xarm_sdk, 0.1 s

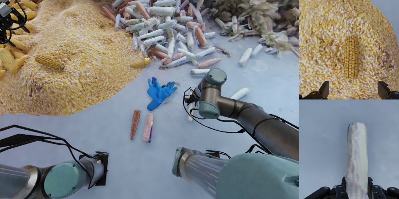R 358 -273 28, 0 0 -100, 17 98 0, 37. L 575 579 321, 2 7 -100, -94 34 1, 88. Camera 93 0 753, 38 -2 -93, -1 -100 1
right.set_servo_cartesian([358.1, -273.0, 27.9, -179.8, -0.2, 170.0])
right.set_gripper_position(357)
left.set_servo_cartesian([575.0, 579.2, 320.6, 179.7, 3.9, -109.9])
left.set_gripper_position(850)

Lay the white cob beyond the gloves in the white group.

right.set_servo_cartesian([357.8, -273.1, 20.9, -180.2, -0.3, 169.9])
right.set_gripper_position(543)
left.set_servo_cartesian([575.2, 579.2, 320.7, 179.7, 3.9, -109.9])
left.set_gripper_position(846)
